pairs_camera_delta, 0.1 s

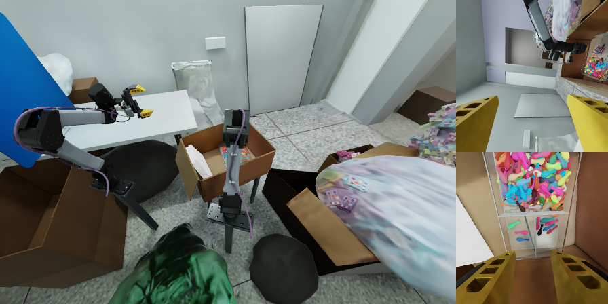R 57 -21 995, 4 63 78, 97 -22 13, 44. L -389 -244 762, 99 -11 3, 6 75 66, 93. Camera 715, 1 -68 -74

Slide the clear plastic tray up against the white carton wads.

R: position x=+15 y=+23 z=+23 rotation rx=-4.0 ry=-1.7 rz=+1.6 grip=-3 | L: position x=+0 y=+0 z=+0 rotation rx=+0.0 ry=+0.0 rz=+0.1 grip=+1
